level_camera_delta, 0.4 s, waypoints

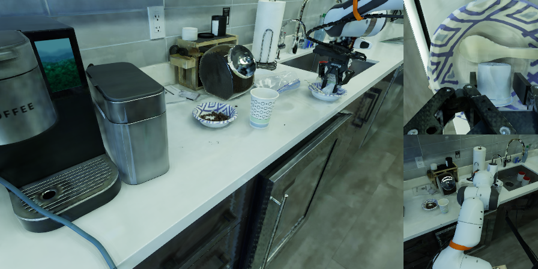R 547 369 939, 0 100 -1, -52 1 85, 50. Camera 404, 1 55 84, 100 -2 0

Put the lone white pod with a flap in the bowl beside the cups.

R496507505500500499539
